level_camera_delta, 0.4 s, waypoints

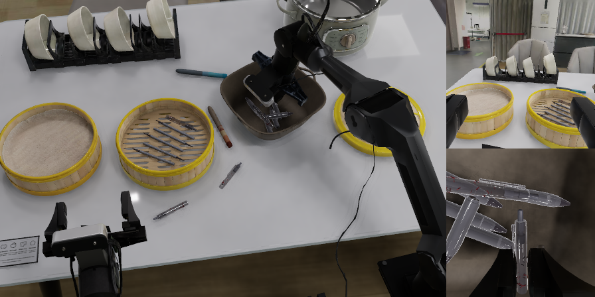R 128 928 855, -9 98 18, -68 -20 71, 8. L -211 764 448, -19 -2 98, 98 -1 19, 90. Camera 966, 1 80 60, 100 -1 0

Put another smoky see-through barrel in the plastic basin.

R496492511505504505492
